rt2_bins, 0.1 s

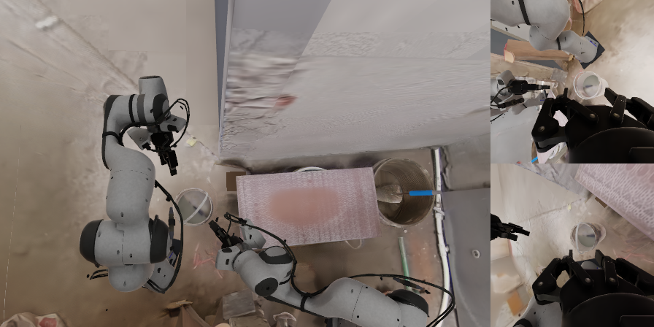R 186 269 399, 32 53 -78, -38 -68 -62, 59. L 332 504 428, -68 -37 -63, 34 60 -72, 89. Camera 213 334 1624, 19 -7 -98, 31 -94 13

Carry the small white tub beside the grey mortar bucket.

0 131 133 117 128 128 128 83 128 128 128 128 128 128 0
